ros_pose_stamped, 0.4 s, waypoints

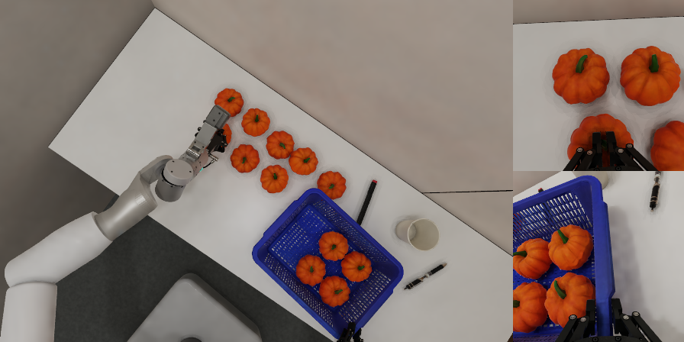R 463 -223 92, 78 19 -59, -6 -92 -38, 17. L 648 388 68, 63 14 -77, 12 -99 -8, 6. Camera 566 191 1012, 6 5 -100, 63 -78 0
right_pose: {position: {x: 0.4630, y: -0.2229, z: 0.0923}, orientation: {x: -0.886, y: 0.110, z: -0.422, w: 0.160}}
right_gripper: {position: 0.0169}
left_pose: {position: {x: 0.6475, y: 0.3884, z: 0.0677}, orientation: {x: -0.939, y: -0.046, z: -0.337, w: 0.058}}
left_gripper: {position: 0.0063}

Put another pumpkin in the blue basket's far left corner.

right_pose: {position: {x: 0.4629, y: -0.2229, z: 0.0921}, orientation: {x: -0.886, y: 0.111, z: -0.422, w: 0.160}}
right_gripper: {position: 0.0000}
left_pose: {position: {x: 0.6432, y: 0.3769, z: 0.1129}, orientation: {x: -0.940, y: -0.045, z: -0.334, w: 0.061}}
left_gripper: {position: 0.0000}
